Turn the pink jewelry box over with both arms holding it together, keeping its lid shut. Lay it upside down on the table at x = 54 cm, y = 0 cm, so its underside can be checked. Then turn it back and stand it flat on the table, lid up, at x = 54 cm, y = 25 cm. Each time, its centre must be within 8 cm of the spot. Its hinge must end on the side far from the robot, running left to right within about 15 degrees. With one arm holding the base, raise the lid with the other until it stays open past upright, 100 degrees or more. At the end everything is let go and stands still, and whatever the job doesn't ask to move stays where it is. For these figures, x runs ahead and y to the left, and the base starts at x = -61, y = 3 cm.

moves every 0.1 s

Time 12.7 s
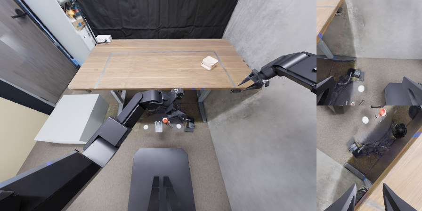C560 R627608344468594505436474572038e633532271 L533607310588547503503500400099e434600262

B520501500
B520502500
B520502500
B520502500
B520502500
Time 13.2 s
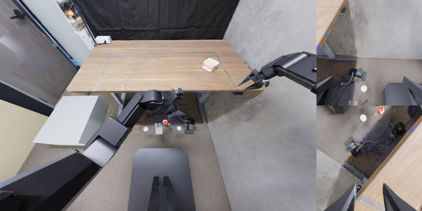C560 R627607343467594505435474572038e634531270 L533606309588547503504500400099e435599259

B520501500
B520501500
B520501500
B520501500
B521501500
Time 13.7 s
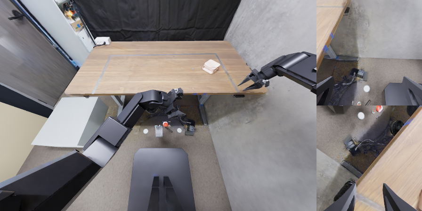C562 R631612340468594505436474572038e637536268 L537611307588547503503500400099e439603258

B521502500
B521502500
B520502500
B520501500
B520501500
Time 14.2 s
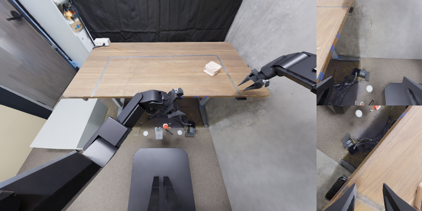C560 R628609345468594505436474572038e634533273 L534608312588547502503500400099e435601264

B520501500
B520501500
B520501500
B520502500
B520502500
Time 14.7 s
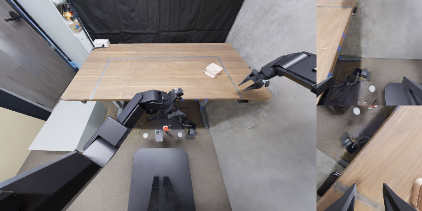C559 R628605345468594505436474572038e634529273 L534604311588547503503500400099e436596262

B520502500
B521502500
B521501500
B521501500
B520501500
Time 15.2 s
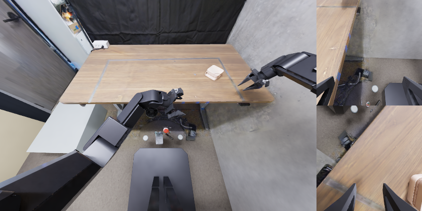C561 R629606341468594505436474572038e635530269 L535605307588547503503500400099e437597258

B520501500
B520501500
B520502500
B520502500
B520502500
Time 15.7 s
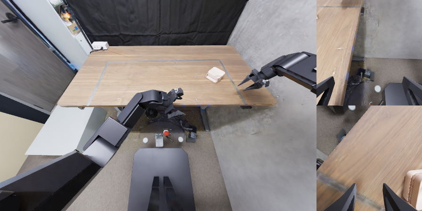C560 R629607345468594505436474572038e635531272 L535606312588547502503500400099e436599263

B520501500
B520501500
B520501500
B520501500
B520501500
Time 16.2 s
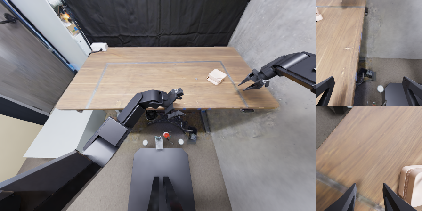C560 R629606344468594506437474573038e634530272 L535605312588547502502500400099e436597264

B521502500
B521502500
B521502500
B520502500
B520501500
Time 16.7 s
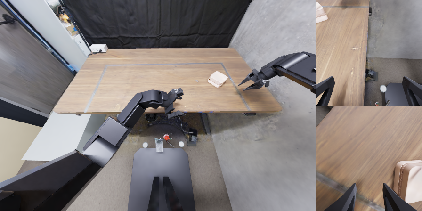C560 R629606344468594505436474572038e635530271 L535605311588547502503500400099e436598262

B520501500
B520501500
B520501500
B520501500
B520502500
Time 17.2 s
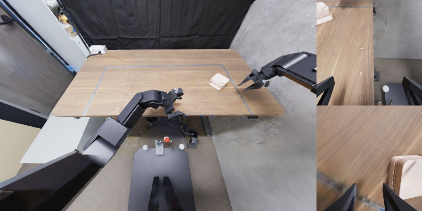C561 R628607340468594505436474572038e634531268 L534606307588547502503500400099e435599259

B520502500
B520502500
B520502500
B521501500
B521501500
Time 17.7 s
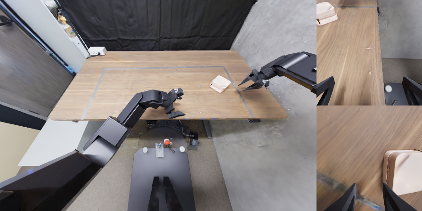C561 R628607341468594505436474572038e634531269 L534606308588547503503500400099e436598259

B521501500
B520501500
B520501500
B520502500
B520502500
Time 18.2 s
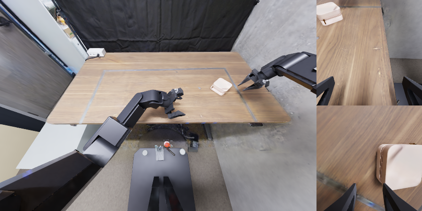C560 R628608342468594505436474572038e634532269 L534607309588547502503500400099e435600260

B520502500
B520501500
B520501500
B520501500
B520501500
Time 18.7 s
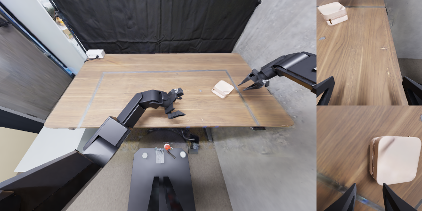C560 R626607342468594505436474572038e632531269 L532606308588547503503500400099e434598259

B520501500
B520502500
B521502500
B521502500
B521502500
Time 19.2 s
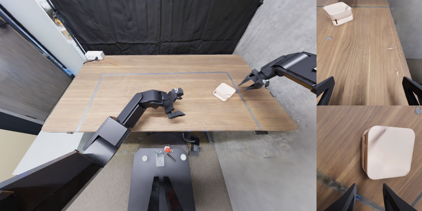C560 R630607343468594505436474572038e635531270 L535606310588547502503500400099e437598261

B520501500
B520501500
B520501500
B520501500
B520501500
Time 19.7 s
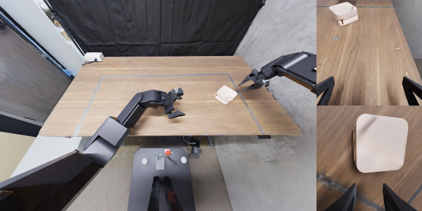C560 R632607344468594505436474572038e638531272 L537606311588547503503500400099e439599261

B520502500
B520502500
B520502500
B520501500
B521501500
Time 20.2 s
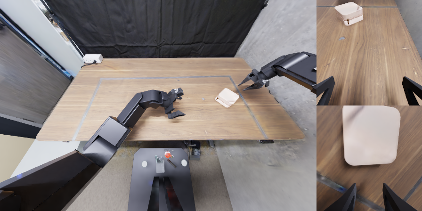C560 R628606342468594505436474572038e633531269 L533606309588547502502500400099e435598261

B516501500
B511501500
B506501500
hold
hold
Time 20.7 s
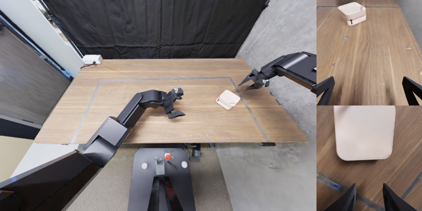C560 R628604344468594505436474572038e634528272 L534603310588547503503500400099e435596261

hold
R499506500 L499509499500499500500
R499513500500501500500 L498518497500497500500
R497519498 L496527496498495501500
R496521495499502500500 L495530493497495501500
R497518495 L494525496498495501500
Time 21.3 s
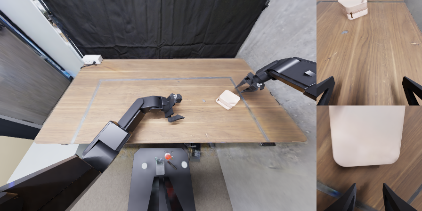C560 R627610344469595505436475572038e633531272 L534611309588547507508501400099e435598257

R497512497 L495519499498496500500
R498509499 L495515499498497500500
R498508499 L494515499499497501500
R498508498 L495513499499497501500
R498507497499502501500 L494513498498497501500
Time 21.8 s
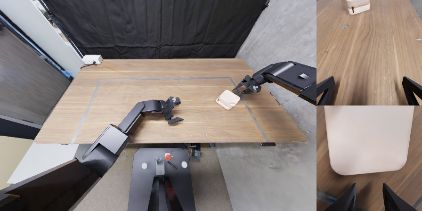C560 R626614343469595505436475573038e632533273 L533616309588546511511501401099e435599253

R497507497 L494513499499497501500
R497507499 L494514499
R497507498 L494514499498498501500
R498505498 L494511499498498502500
R499503499 L494508499
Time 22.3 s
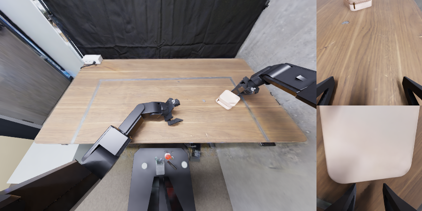C560 R625616342469595505437475573038e632534273 L533619308588546512513501401099e435599252

L495506499
L495505499
L495505499
L495505499
L496504500
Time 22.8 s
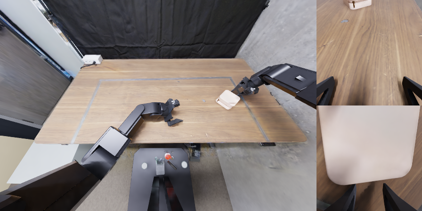C560 R625617342469595505437475574038e632534273 L533619308588546512514500401099e435600251

L497502501
L498502501
L499502500
hold
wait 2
R499498498
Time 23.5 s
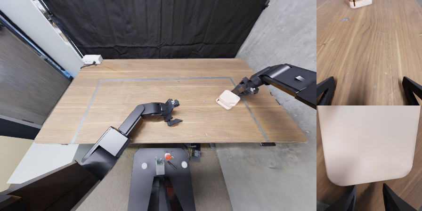C560 R625617342468595505437475574038e632534273 L532620308588547512514500401099e435600251

R498498497
R496498494
R494497493
R495497492 L499499500
R498497492
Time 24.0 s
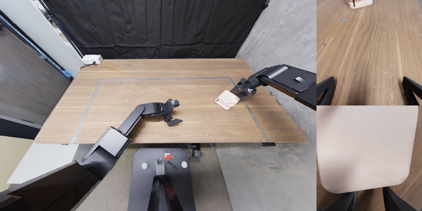C560 R622617341468595506438475574038e632535271 L532620308588547512514500401099e435600251

R496497489498500500500 L500499501
R493497487497501501500
R489498483496503502500
R488498480495504502500
R483498477494506503500
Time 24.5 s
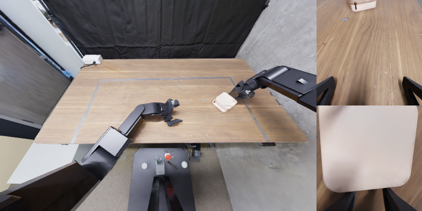C560 R616618335465594501445478580038e634535268 L532620308588547512514500401099e435600251

R479497475493509503500 L500499501
R476497474493510504500 L500499501
R474496476494510505500 L500498502
R474496478494510505500 L501498502
R473496479494511505500
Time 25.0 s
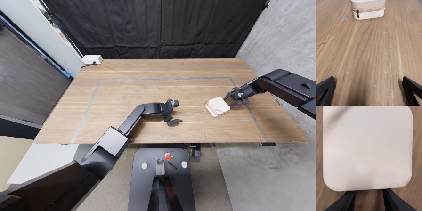C560 R602618323458590497466487593038e636541262 L532621308587547512514500401099e435600251

R472496482495511506500 L501498501
R469496484496511507500 L501498501
R464497487496511507500 L501498501
R461498489497511509500e493530483 L501498502
R462498492498511509500e494522486 L501498502
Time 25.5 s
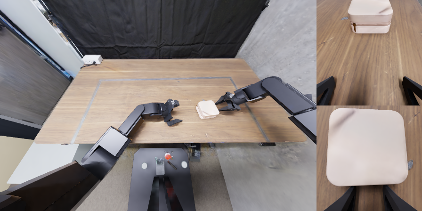C560 R586618315446584500491494599038e634554253 L532621308587547512514500401099e435600251

R473500492496509505500 L502498502
R473499495497506507500 L502498501
R474501498498502506500
R480500498498500504500e501492509
R484500499498499503500e502489511
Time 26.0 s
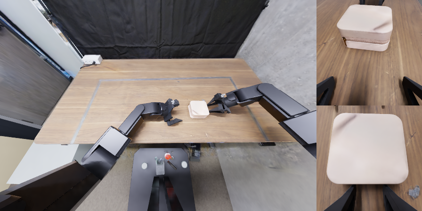C560 R572618313437577500500499600038e632558252 L532621309587547513514500401099e435600251

R492500496498497500500
R500497500
R505496502 L501499501
R510497501e507484503
R511497502501501501540e508483502
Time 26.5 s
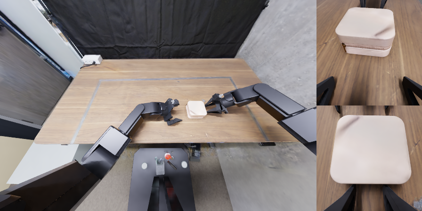C560 R570618313434575499499500600045e632557254 L532621309587547513514500401099e435599252

R514499500500501501540
R513502499500502506540 L503499500
R512504498500504509528 L504499501
R511504498500504506516 L504498500
R511504498500503506505e505492497 L505498501
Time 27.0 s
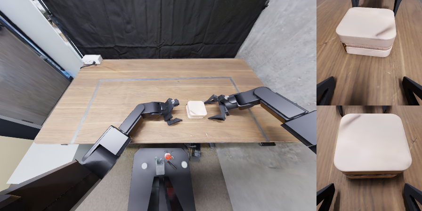C560 R572618313423564502502499600099e633556252 L532621309587547513515500401099e436599252

R511502501501505511500e505492498 L506498501
R515507496499503504500 L506498501
R512507496499503505500 L506498500
R507506496500503510500 L505499500
R508509495498503507500 L505499500
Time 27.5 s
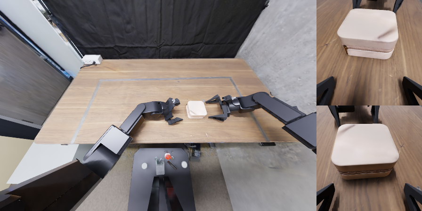C560 R574619313413549509509498600099e634555251 L533620310587547513515499401099e436599253

R506509495498502503500 L505499500
R503504497 L504499499
R501503497 L504499499
R501502497 L504499499
R501501498 L504499499
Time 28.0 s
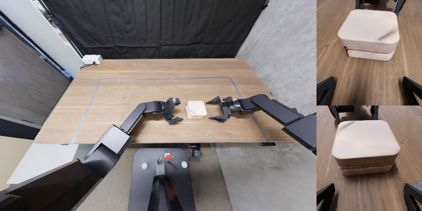C560 R575620313412547510511499599099e634556250 L534620311587547513515499401099e437599253

R501501498 L503499498
R501501498 L501500498
hold
hold
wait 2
R501499499 L502500496
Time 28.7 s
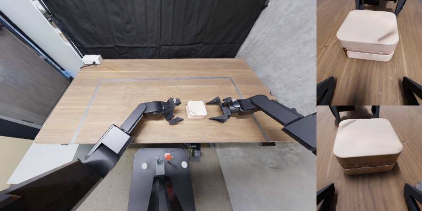C560 R575621312412547509510499599099e634556250 L534620310587547513515500401099e438600253

L504501493501501499500
R501499497 L510500494
R503499496500501500500 L514499496
R503499495 L511500497
R504498496 L508502500
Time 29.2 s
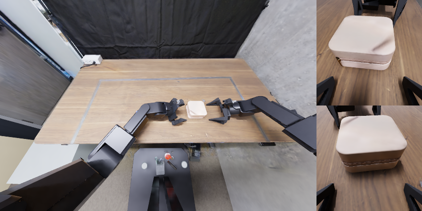C560 R576622311413548509511500599099e634556250 L539620309588546512513501401099e440600254

R503496498 L505504502
R504496498 L507501503
R504497497 L506499503
R503497498 L506500504
R503497498 L506501504
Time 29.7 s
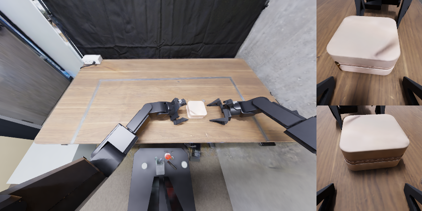C560 R576622310413548509511500599099e635555249 L542621310588546512514501401099e442600255

R503496499500501500500 L506500503
R503497499 L503499503
R503496500
R502496501
R502496501
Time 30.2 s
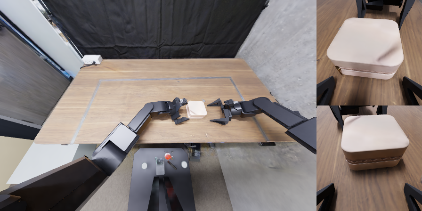C560 R577621310413548510511500599099e635555248 L543621311588546512514500401099e444600256

R501498500
hold
hold
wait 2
R500499501 L504499502
R499499501 L507499504499501500500
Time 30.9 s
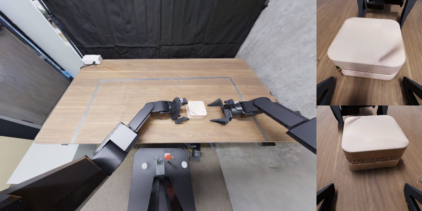C560 R577621310413548510512500599099e635555248 L544621312588546512514500401099e444600256

R497498503 L510499505
R495498504 L510499506
R492497504 L509501504
R490497504 L509502504500502501500
R490497505 L508501504500504501500
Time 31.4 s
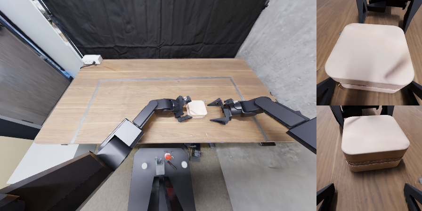C560 R577621310414549511512501599099e635555248 L548621314588547510511500401099e448598261

R490497505 L508500504500505500500
R489497505 L506500503500504500500e500491517
R490497505 L506502501500504501500e499491517
R490497505 L504502499500506501500
R491497505 L501503501499504501500
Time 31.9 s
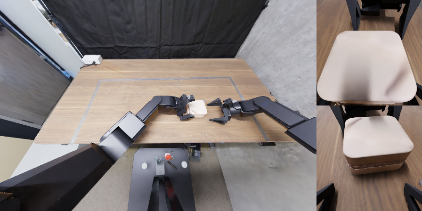C560 R576621311414549510513501599099e635555248 L552621315588547502502501400099e450595269

R491497505 L499502501499501500491
R492497504 L499501499499500499491
R492497504 L499500499499500500494
R492497504 L499500499499500500495
R492497503 L499500499499500499495
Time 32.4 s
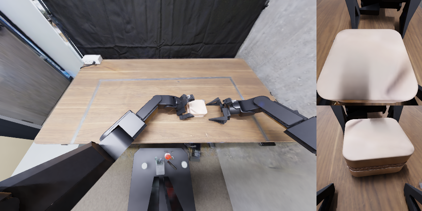C560 R575621311413549510512501599099e635556249 L552621315588547502502501400096e450594270

R494498503 L499500499500500500504
R498499501
hold
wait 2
R496500503
R492500506
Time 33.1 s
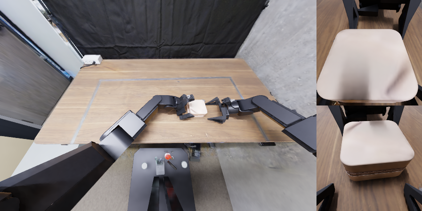C560 R573621312413549510512500599099e634557250 L552621315588547502502500400096e450594270

R488498508
R488499508500500502500
R490499507
R491500506
R492501505499500500500 Le496496505
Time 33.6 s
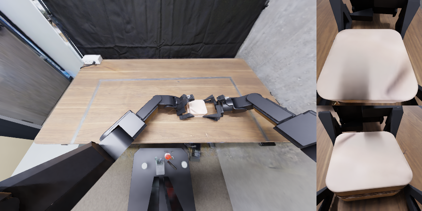C560 R566620315412547509510500599099e631559253 L553621315588547502502500400096e450594270

R492501505499499500500 Le496496506
R491500505500496500500 L498502500
R490499505500494500500 L498501500
R491499506501493500500
R493499505501494501500
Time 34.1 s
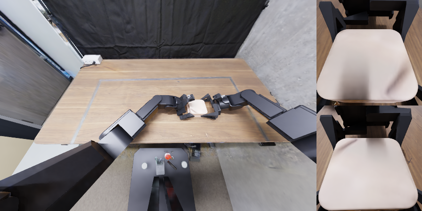C560 R563620316412547500501500600100e629560257 L553621315588547502502500400096e449593271

R496500501500497500490
R499500497500500500490
R501498497500500500495 L500497498
R502496498500501500495e505491500 L501494498
R503489499500501499495e507488499 L501487499e496497504
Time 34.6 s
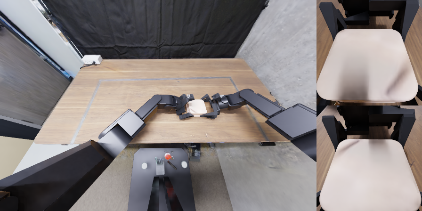C560 R562619315412547499500502600096e628559259 L552621315588548501502499400096e449593272

R503481500501500499505 L502480499e496497504
R502479502 L502478500
R502479504 L502477502502500498500
R502485504 L502483502
R502490503 L502488502502500498500
